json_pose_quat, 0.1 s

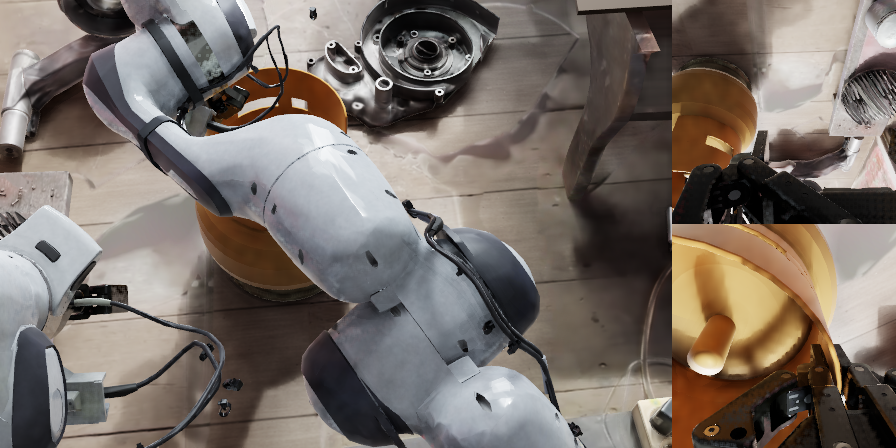R 687 126 189, 17 -10 -98, 50 87 0, 10. L 350 278 307, 46 0 -89, 2 100 1, 87. Camera -117 42 1144, 54 -6 -84, -10 -99 0
{"right": {"position": [0.687, 0.126, 0.189], "rotation": [0.092, 0.255, 0.962, -0.025], "gripper": 0.010}, "left": {"position": [0.350, 0.278, 0.307], "rotation": [0.239, 0.012, 0.971, 0.000], "gripper": 0.087}}

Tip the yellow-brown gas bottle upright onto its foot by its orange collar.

{"right": {"position": [0.688, 0.126, 0.200], "rotation": [0.097, 0.251, 0.963, -0.023], "gripper": 0.036}, "left": {"gripper": 0.088}}
